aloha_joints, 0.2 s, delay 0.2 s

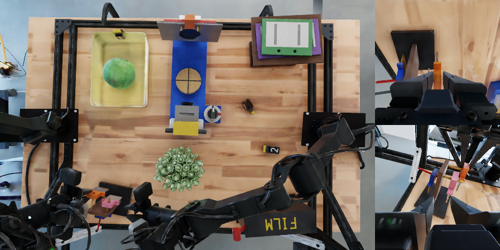R joints 27 144 122 -9 21 -1, -253 174 132, -5 88 -48, 97 16 19, 24. L joints -63 81 62 -65 -17 -51, -206 299 134, 3 -29 -96, 98 -17 8, 12. Camera -14 -5 737, 3 2 -100, 2 -100 -2
[-1.091, 1.414, 1.087, -1.128, -0.291, -0.897, 0.15, 0.474, 2.508, 2.131, -0.159, 0.369, -0.018, 0.30]

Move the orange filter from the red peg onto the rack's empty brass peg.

[-1.111, 1.436, 1.105, -1.126, -0.294, -0.918, 0.00, 0.474, 2.508, 2.131, -0.159, 0.369, -0.018, 0.31]
